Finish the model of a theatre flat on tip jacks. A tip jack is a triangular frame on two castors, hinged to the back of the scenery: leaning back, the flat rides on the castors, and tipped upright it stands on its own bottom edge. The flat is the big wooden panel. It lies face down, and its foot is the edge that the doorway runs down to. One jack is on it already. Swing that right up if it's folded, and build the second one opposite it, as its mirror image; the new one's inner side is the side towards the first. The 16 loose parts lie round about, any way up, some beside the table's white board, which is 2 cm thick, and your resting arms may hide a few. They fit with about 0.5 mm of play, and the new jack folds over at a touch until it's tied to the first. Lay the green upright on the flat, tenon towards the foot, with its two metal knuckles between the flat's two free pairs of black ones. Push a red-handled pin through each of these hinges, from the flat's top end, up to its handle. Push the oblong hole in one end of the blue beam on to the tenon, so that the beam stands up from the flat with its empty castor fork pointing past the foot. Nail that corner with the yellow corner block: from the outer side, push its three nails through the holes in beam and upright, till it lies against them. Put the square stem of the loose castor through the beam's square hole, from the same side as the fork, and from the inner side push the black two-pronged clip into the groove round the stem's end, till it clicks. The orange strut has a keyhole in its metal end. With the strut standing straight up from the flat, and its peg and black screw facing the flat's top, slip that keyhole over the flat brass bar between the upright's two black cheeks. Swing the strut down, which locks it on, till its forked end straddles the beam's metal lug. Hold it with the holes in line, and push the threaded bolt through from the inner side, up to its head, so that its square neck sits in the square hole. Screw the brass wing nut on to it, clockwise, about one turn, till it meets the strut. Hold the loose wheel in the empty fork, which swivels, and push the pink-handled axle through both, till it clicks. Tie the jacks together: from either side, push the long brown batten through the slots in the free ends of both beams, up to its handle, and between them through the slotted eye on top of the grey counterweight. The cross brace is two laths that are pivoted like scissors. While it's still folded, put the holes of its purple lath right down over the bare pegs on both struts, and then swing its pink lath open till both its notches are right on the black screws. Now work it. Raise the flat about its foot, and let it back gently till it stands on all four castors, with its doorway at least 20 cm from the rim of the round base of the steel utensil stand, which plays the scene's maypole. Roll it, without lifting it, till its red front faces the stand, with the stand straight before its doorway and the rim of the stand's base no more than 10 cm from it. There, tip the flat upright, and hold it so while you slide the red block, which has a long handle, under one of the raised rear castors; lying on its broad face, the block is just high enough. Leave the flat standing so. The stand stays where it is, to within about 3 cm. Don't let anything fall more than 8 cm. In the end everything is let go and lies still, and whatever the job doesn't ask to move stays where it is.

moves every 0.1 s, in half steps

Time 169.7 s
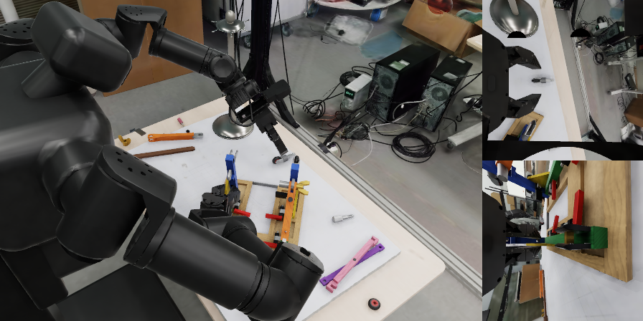C544 R493729457518550585402499521021e517654333 L532727499540590516537500407071e429631499

L502510506
L500506504
L500504502
hold
hold
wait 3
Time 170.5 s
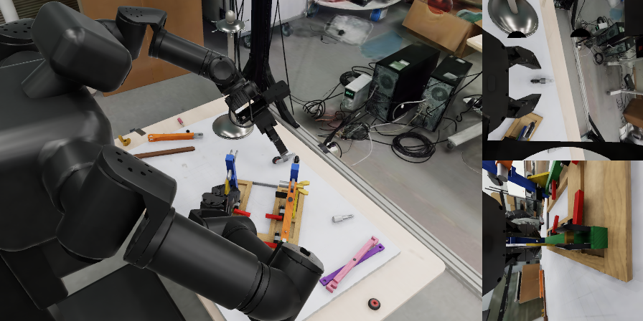C544 R493729457518550585402499521021e517654333 L532728499540590516537500407071e429632498

hold
hold
L504524504502500500485
L508542505502500500485
L504548504500498502488
L502536506500498502495
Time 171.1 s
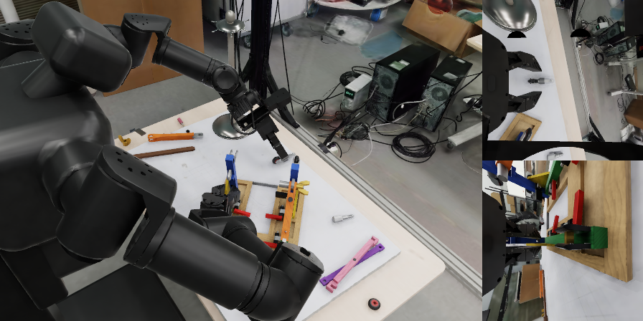C544 R493729457518550585402499521021e517654333 L534735500540590517537501407057e432635495

L502528506
L502524504
L502520504
L502514502
L502512504
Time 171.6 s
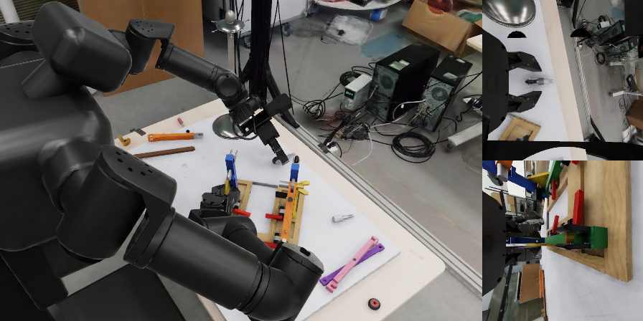C544 R493729457518550585402499521021e517654333 L535740501540590517537501407057e434638493

L502512502
L502514502
L502514502
L500510502
L500504502500500500460
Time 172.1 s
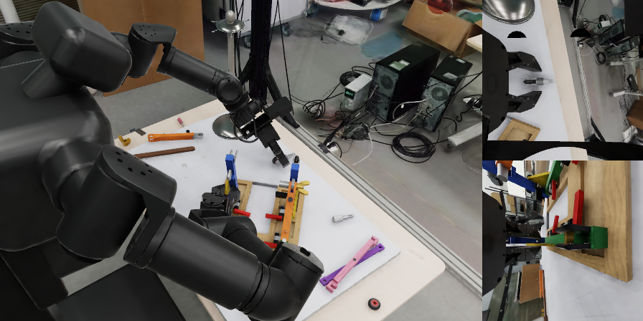C544 R493729457518550585402499521021e517654333 L535743501540590517537501407053e436639491

L500500500500500500460
L500500500500500500460
L500500500500500500470
L498500500500500500479
L498500500500500500479
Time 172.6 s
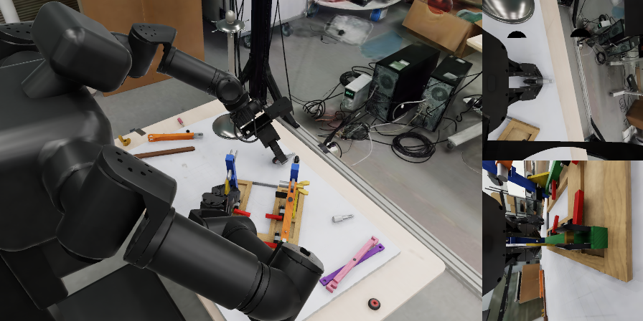C544 R493729457518550585402499521021e517654332 L535743501540590517537500407022e435639492

L498500500500500500479
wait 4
R489478463 L492460503506504500490
R476454426 L482418505510508497490
R486458415496504502522 L476426506513516489490
R498468426494508506522 L464460505519522487490
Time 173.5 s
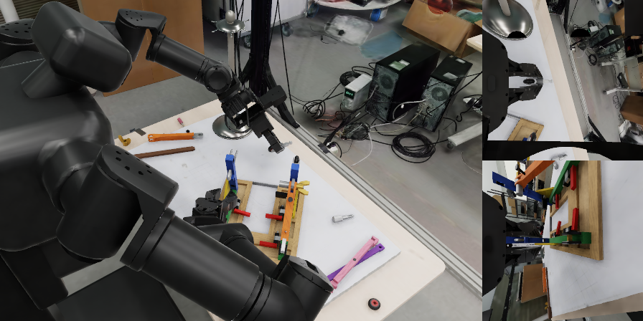C544 R491721444519551584403498523032e519650323 L530732503546586522530508405022e426634500

R504478450494508504517 L460492497514516493490
R527502480491516511506 L460490497515518491490
R548516502487526517500 L454482505523522488490
R565512513487530517500 L438488507523524488490e420502526
R559510516489530517500 L444486502523526486490e419504520
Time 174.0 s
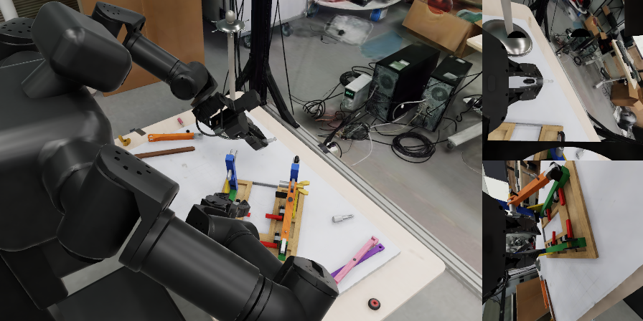C544 R500724440527563573410489542043e519647321 L518728506559576529514526404022e409633507

R557510512487530519500 L446492498521524488490
R551510512488530521500 L447494494523526488490
R551504512489530519500e499510518 L452494496523526488490
R545504511490528521500e497510518 L452498496521524490490
R535506507490528525500 L458496495523524490490
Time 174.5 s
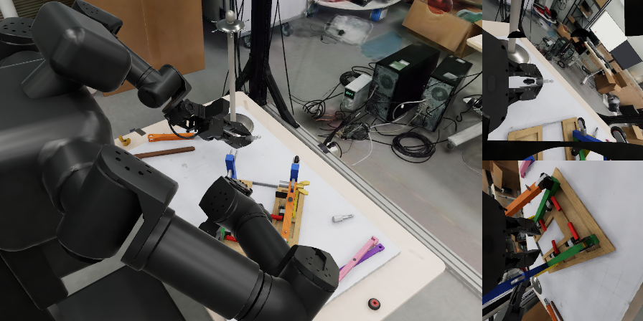C544 R511727442530576557428479566043e520649326 L506725507574561529496547412022e393632509

R533504508490528523500 L460496495523524488490
R529500508490526525500 L463498495523524488490
R527496508492526525500 L463500495523524490490
R525492510492526525500 L465498495523524490490
R515492509490526527500 L466498499525524488490e463508493
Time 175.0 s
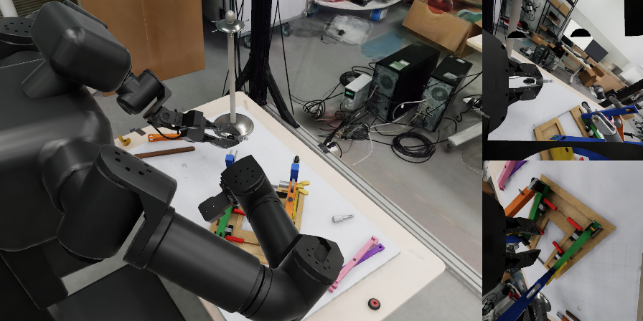C544 R515728442523587543449473582043e520649331 L499723505585547523485565426021e384632509

R513486513492524527500 L464500503525522488490e465510493
R509484513494522529500 L464500505523522488490
R507480514494522531500 L468496504525522488490
R503478516494522531500 L466498507525522488490
R499474518494520531500 L477494510525524488490
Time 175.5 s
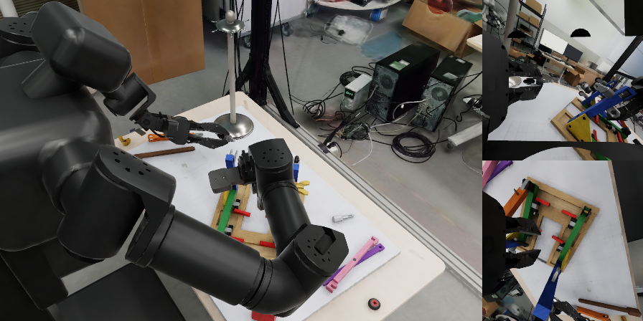C544 R514725445502595533478469592043e521649337 L490721504595529510479584450021e378633508

R497472518494520533500 L486492521525522490490
R496466520496518532500 L507486534525522488490
R492462521496518532500 L523478542527524486490
R490458521497516534500 L534474550529522486490
R490456523499514534500 L540472551527522486490
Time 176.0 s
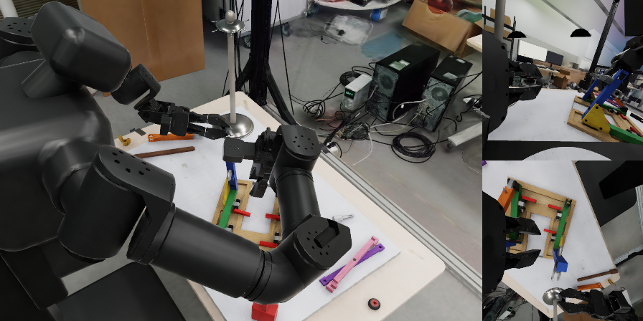C544 R510717449477593529502470595043e521649342 L493717511598518494481595476021e384635508

R490450525501514534500e493508519 L543476535527524486490
R486446527501514536500e492510521 L544480527529522486490e554520496
R472482532500512532500 L541488511527522488490e554522492
R465516537500508524500 L538492501525522486490
R458546531499504514500 L524502476523522488490
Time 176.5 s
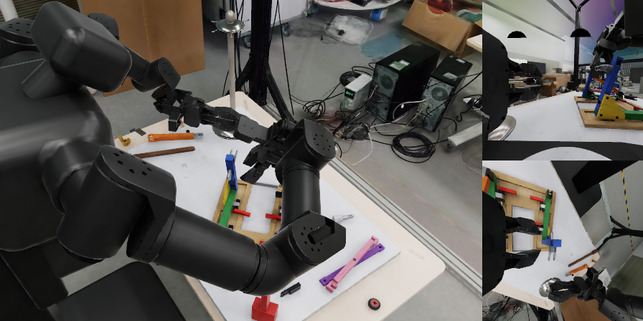C544 R504712457457584533518472594043e518652348 L502713513596509475491600502021e397639507

R466558527 L513512457521518490490
R469560516 L506514453515514493490
R475542508 L501516440512514493490
R484528503 L497518432514514493490
R488524503 L492522426514514493490
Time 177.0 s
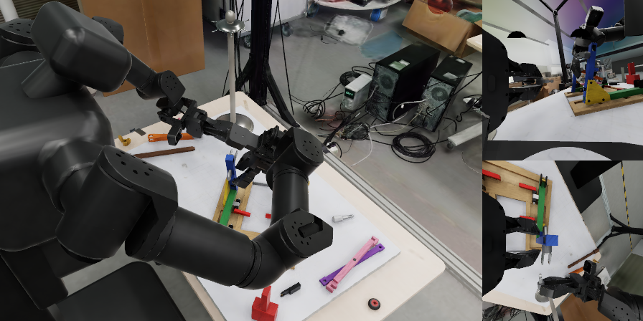C544 R499721461456583533519472594043e515656353 L503717500593507464499599517021e399640506

R490518501 L495512454508508495490
R492512497 L495514458506506496490
R496506496 L495516456510508495490
R498506496 L494518448508510497490
R498506496 L499512460506506498490e494514494
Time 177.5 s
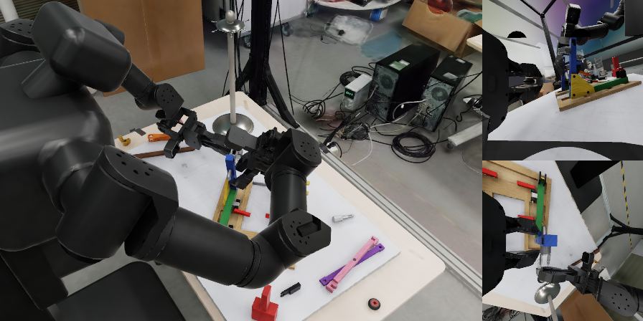C544 R498722462456583533519473594043e514656354 L501721487590507457505597526021e398642505

R498506496 L500508474e492512495
R498506496 L499506484500500498490
R498506496 L499508486
R498504498 L499510484
L501508484
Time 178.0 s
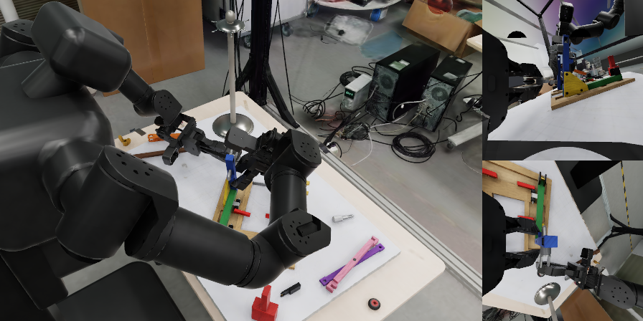C544 R498723461456584533519473594043e514657354 L500724483590506456506596526021e397644505

L501506486
L501506486
L501508488
L501508488
R500500500500500500460 L501504492
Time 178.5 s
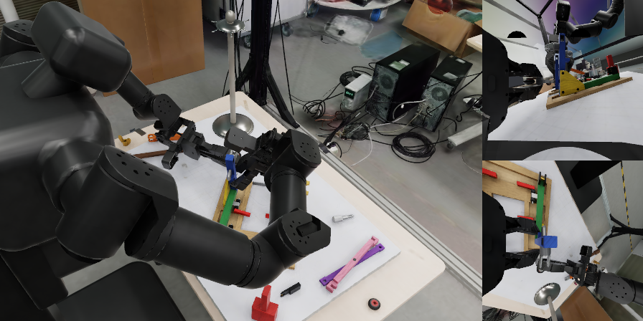C544 R498723461456584533519473594038e514657354 L499725480590506456506596526021e397645504

R500500500500500500460 L502502496
R500500500500500500467
R500498500500500500482
R500498500500500500482
R500500500500500500482
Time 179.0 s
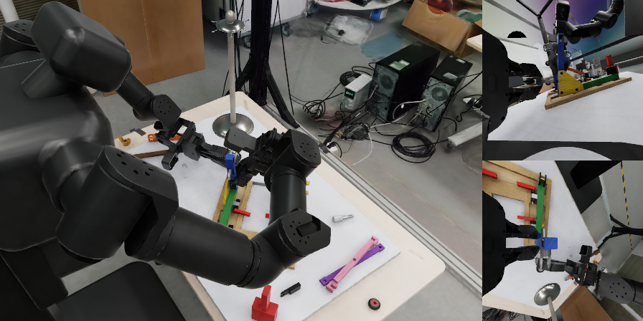C544 R498723461456584532519473594018e514657354 L500725480590506456506596526021e397645504

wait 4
L500500498
L498502496
L497502492
L495502492
L495502492
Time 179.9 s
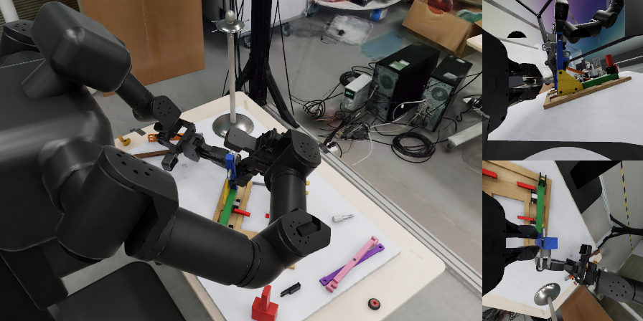C544 R498723461456584532519473594018e514657354 L500726479590506456506596526022e397646504

L495502492500498500490
L495502492
L495502492
L498500494
L498500494
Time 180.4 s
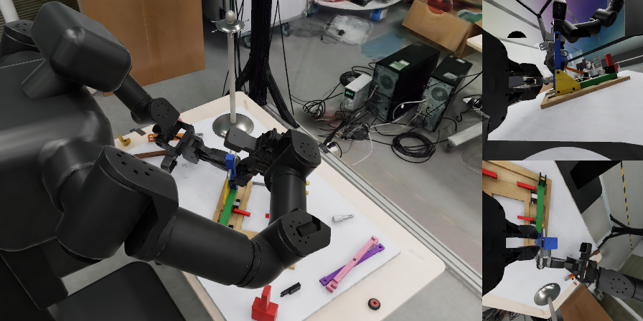C544 R498723461456584532519473594018e514657354 L499726477590506457506596527022e396646504

L497500492
L498502494
L496502494
L496502494
L497500492
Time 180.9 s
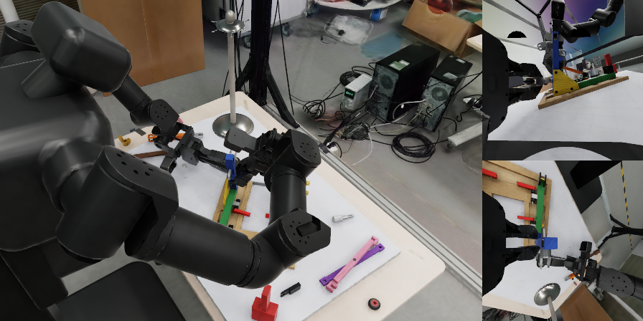C544 R498723461456584532519473594018e514657354 L499727476590506457506596526022e396646504

L497500492
L497500492
L497500492
L499502490
L499502488
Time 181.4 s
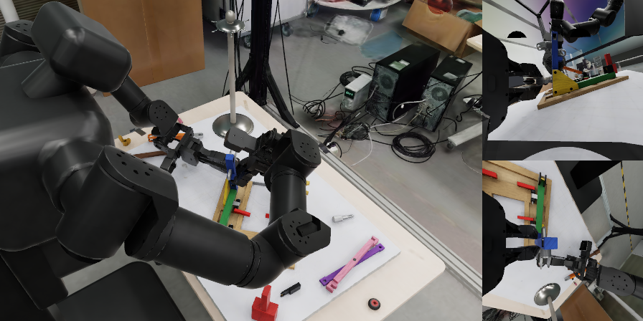C544 R498723461456584532519473594018e514657354 L499727476590506458506596527022e396646504

L497504486
L497506484
L495506482
L493506481
L492506479
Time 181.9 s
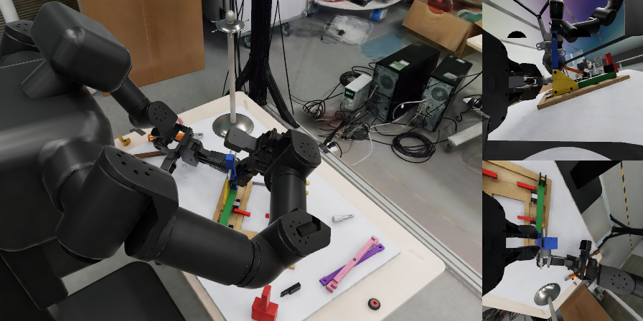C544 R498723461456584532519473595018e514657354 L499727475591506459507596528022e396647504

L492506477
L492506475
L494508472
L494508472
L494506474
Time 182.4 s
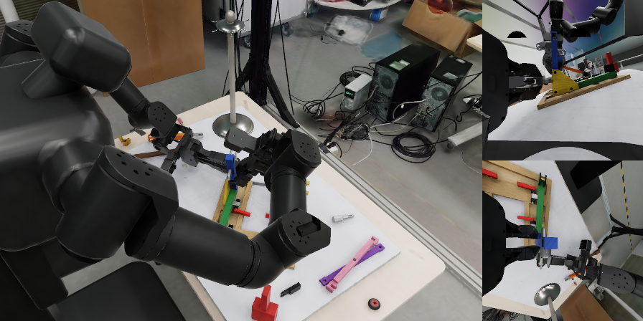C544 R498723461456584532519473595018e514657354 L499727475591506459507596528022e395647504

L494508474496504502490
L494508474496504502490
L494506474496504504490
L494506474496504504490
L494506474496504502490
L492506475496504502490
L492506475498504502490
L494506474496506502490
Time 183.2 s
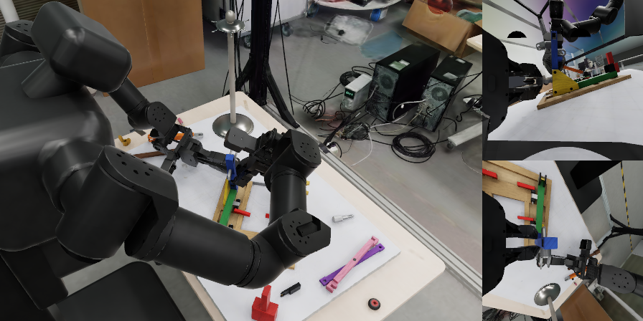C544 R498723461456584532519473595018e514657354 L499727475591506460506596528021e395647504

L494508474496506502490
L494508474498504502490
L494506476
L492508477496504504490
L492506479496506504490
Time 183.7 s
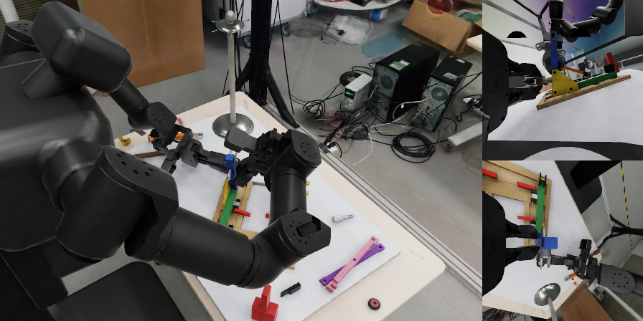C544 R498723461456584532519473595018e514657354 L499727475591506460506596528022e395647504

L494506480496506504490
L495504482
L498500500
L498498504
L500498506
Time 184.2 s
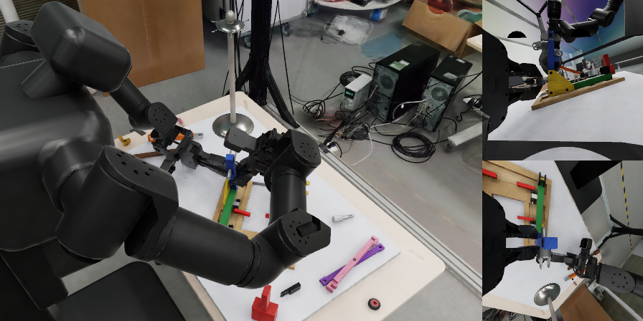C544 R498723461456584532519473595018e514657354 L498728472590507457505596526022e396647504

L500496506
L501496508
L501496508
L501496510
L501494510
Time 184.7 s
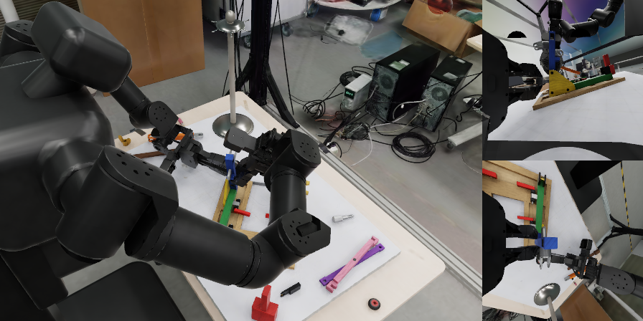C544 R497723461456584532519473594018e514657354 L498727473590507457505596526022e396646504

L501494510
L501494510
L503494512
L503494512
L503494512
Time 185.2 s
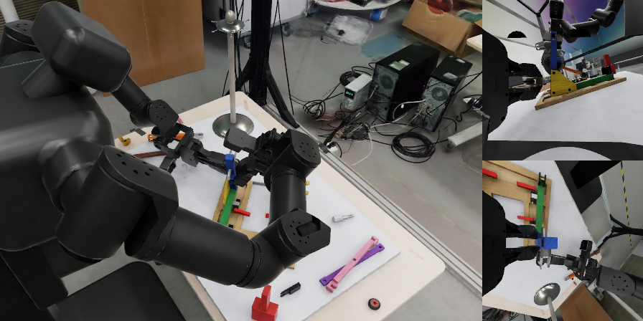C544 R497723461456584533519473594018e514657354 L498727474590507457505596526022e396646504

L503496508502498502490
L502498506502496504490
L502498504
L500500504500500498490
L498500502500502494490
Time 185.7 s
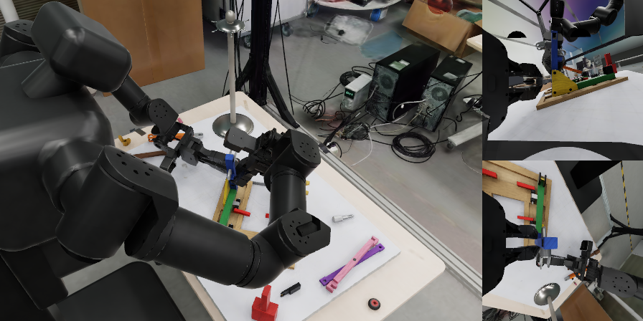C544 R497723461456584533519473594018e514657354 L499727475590508458504596527022e395646504

L498502500497502492490
L496502498
L496500498500500498490
L498498496
L498498496500500504490
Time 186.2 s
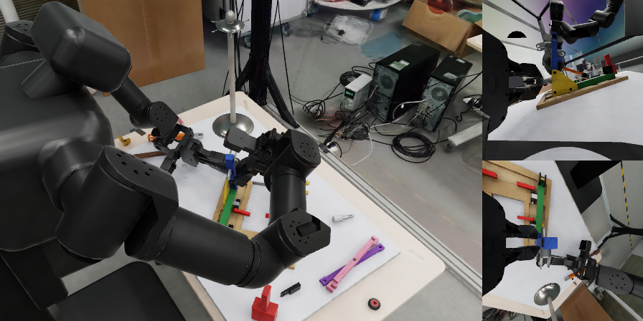C544 R497723461456584533519473594018e514657354 L498727475590505457507596526022e396647503

L500500496
hold
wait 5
L500498498
L500500496
L500502494
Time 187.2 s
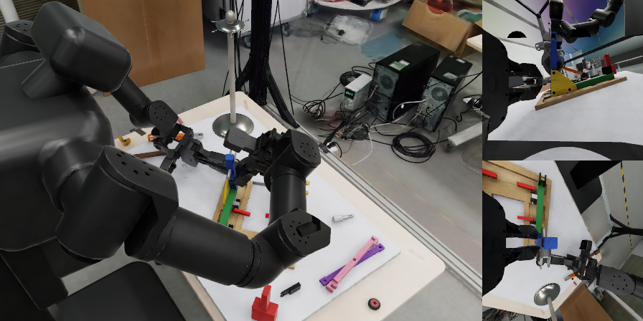C544 R497723461456584532519473594018e514657354 L498727474590506457506596526022e396646504

L500502494
L500504494
L497504492
L497504492
L495502492
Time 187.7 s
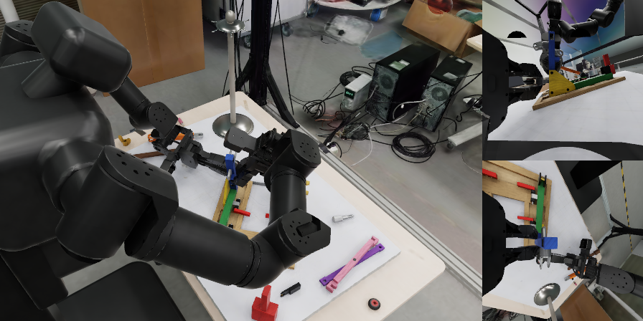C544 R497723461456584532519473594018e514657354 L498727473590506457506596526022e396647504

L496500494
L498500494
L498500494
L499502492
L499502492
